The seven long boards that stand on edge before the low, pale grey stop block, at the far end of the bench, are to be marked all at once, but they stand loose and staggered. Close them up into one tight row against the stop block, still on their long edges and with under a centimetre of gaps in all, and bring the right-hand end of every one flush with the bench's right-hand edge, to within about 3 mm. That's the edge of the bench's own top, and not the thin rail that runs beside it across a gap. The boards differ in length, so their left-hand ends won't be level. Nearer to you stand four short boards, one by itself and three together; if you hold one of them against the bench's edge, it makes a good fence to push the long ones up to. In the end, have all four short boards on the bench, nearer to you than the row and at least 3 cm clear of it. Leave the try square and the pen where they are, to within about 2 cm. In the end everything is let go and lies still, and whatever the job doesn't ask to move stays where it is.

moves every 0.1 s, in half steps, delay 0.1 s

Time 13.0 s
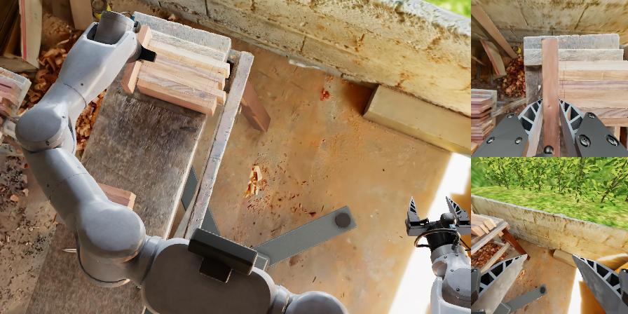C579 R614845294500557582600498501079e588766181 L430884394505599515596500471020e401791318

L503438503
L523448498503502505490
L536464492503500507490
L539476489503502505490
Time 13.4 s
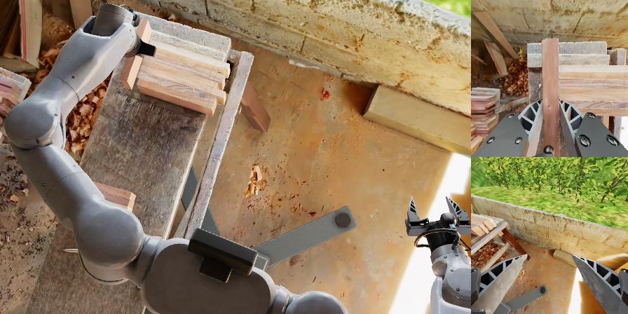C579 R614845294500557582600498501079e588766181 L432876394503599515596502472020e399784319

L523486494
L516486497e503480507
L518486496502500504490e504476509
L515486500503500505490
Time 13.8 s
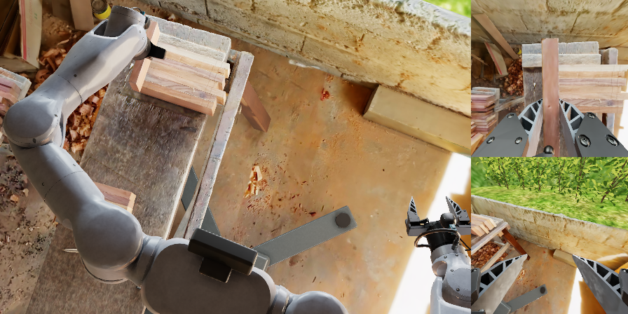C579 R614845294500557582600498501079e588766181 L438873391500599516596505472020e399782319

L519490498
L514492498
L513492499501502502490
L511492499e505482506
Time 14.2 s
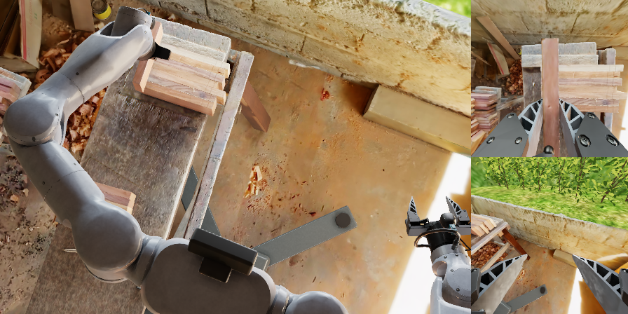C579 R614845294500557582600498501079e588766181 L440871391499599516596506471020e400780320

L513494499e506480508
L509492500502500504490
L507494501
L507496501
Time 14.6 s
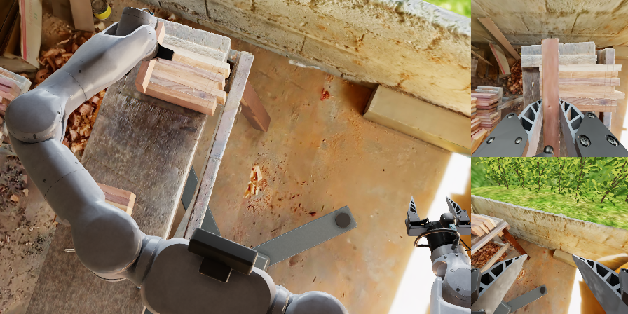C579 R614845294500557582600498501079e588766181 L442870390498599516596507471020e401778321

hold
hold
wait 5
L527504492502500504490
L556506483503500505490
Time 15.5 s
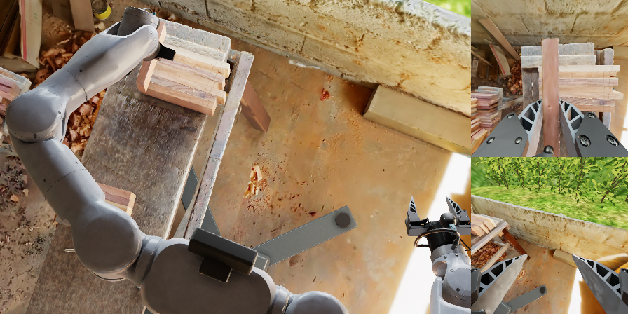C579 R614845294500557582600498501079e588766181 L443870390497598517596508472020e402778322

L558506482
L552506485502502504490
L558508482502500508490
L575510476502502508490
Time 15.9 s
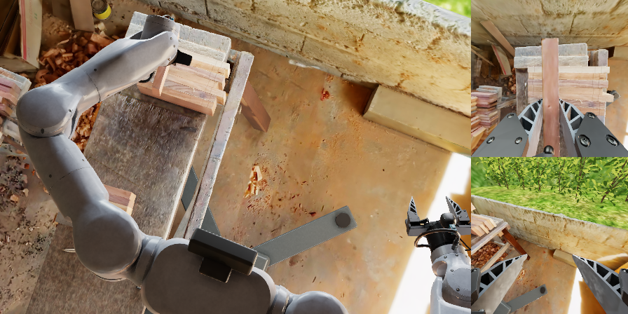C579 R614845294500557582600498501079e588766181 L454871387493598519595512473020e406779324

L549506486
L548506485500502504490
L555508481502500508490
L573510477502502508490
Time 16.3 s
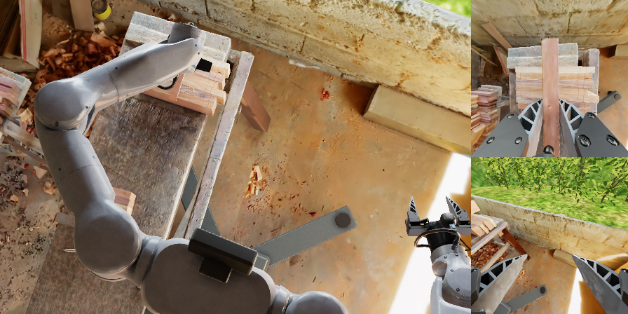C579 R614845294500557582600498501079e588766181 L467872383488597520595518473020e415780329

L547510483
L546510485502500504490
L554510484502498508490
L572512475501502506490
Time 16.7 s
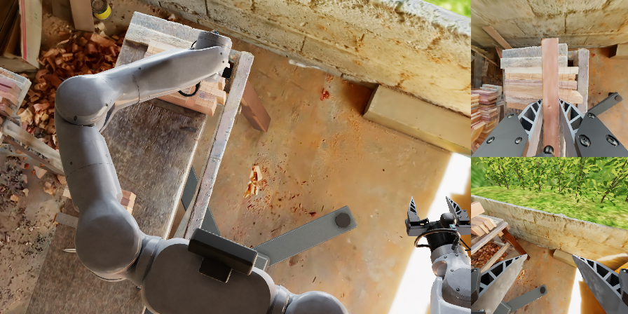C579 R614845294500557582600498501079e588766181 L476873381484596521594522474020e423782331

L548508485
L543508484501500506490
L554510484502498508490
L574512475501502506490
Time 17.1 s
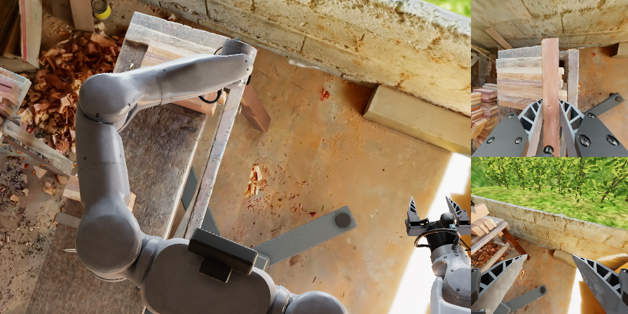C579 R614845294500557582600498501079e588766181 L487875377480595522593526474020e434784333

L546508485
L541520488500500504490
L544534486501498506490e567510493
L535558484e559518490
